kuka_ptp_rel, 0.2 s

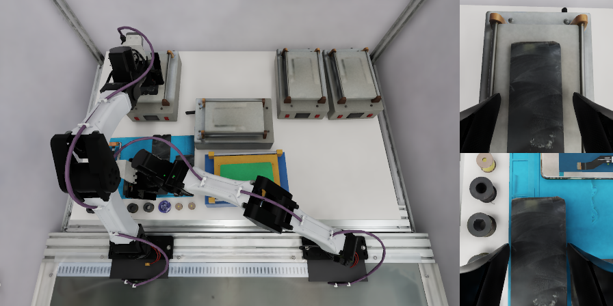R joints 68 148 124 -16 -18 -16, 198 323 39, -2 80 -60, 100 4 2, 68. L joints 1 118 89 -3 0 -1, 574 315 130, 85 2 -53, 3 -100 1, 84. Camera 20 24 844, 34 0 -94, 0 -100 0

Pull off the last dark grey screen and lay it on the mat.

R: PTP_REL {A1 0.02, A2 0.15, A3 0.46, A4 -0.58, A5 -0.01, A6 -0.14}
R: GRIP(62.0)
L: PTP_REL {A1 0.00, A2 -0.08, A3 0.02, A4 -0.13, A5 0.00, A6 -0.02}
L: GRIP(84.1)
